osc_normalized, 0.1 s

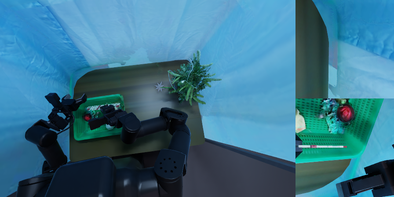R 322 80 201, 41 60 -69, 87 -3 50, 3. L 438 222 201, 78 -24 -57, -17 -97 18, 107. Camera 207 -183 971, 17 -3 -98, -15 -99 0

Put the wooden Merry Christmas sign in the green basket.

[0.011, 0.072, -0.139, 0.003, -0.053, -0.007, 1.00, 0.000, 0.000, 0.000, 0.000, 0.000, 0.000, -1.00]
